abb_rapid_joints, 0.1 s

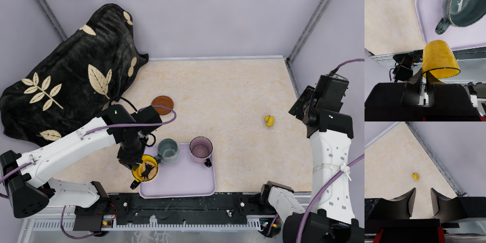R joints -18 57 60 -42 11 13, 266 -414 240, 65 -41 -64, -56 -82 -5, 43. L joints -51 77 69 -85 -4 -39, 102 165 169, 1 7 -100, -21 -98 -7, 9. Camera -113 -17 855, 49 2 -87, 0 -100 -2
T_ROB_R: MoveAbsJ [-18.0,57.3,59.8,-42.2,10.8,13.1], vmax, fine, tool0;
T_ROB_R: g_MoveTo 43.5;
T_ROB_L: MoveAbsJ [-51.3,76.9,68.9,-84.5,-4.0,-39.2], vmax, fine, tool0;
T_ROB_L: g_MoveTo 8.6;

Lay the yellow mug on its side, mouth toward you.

T_ROB_R: g_MoveTo 44.3;
T_ROB_L: MoveAbsJ [-58.3,76.2,78.0,-86.6,-11.9,-36.2], vmax, fine, tool0;
T_ROB_L: g_MoveTo 0.0;
